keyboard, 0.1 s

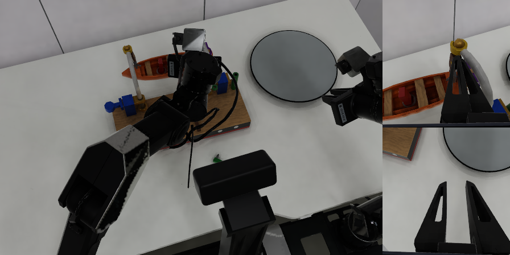R 283 715 433, -37 71 60, 85 0 52, 22. L 11 721 563, 6 25 97, 100 -1 -6, 0. Camera 902, 0 89 45, 100 0 0

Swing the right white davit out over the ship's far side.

R> x1 L> a3 f1 s4
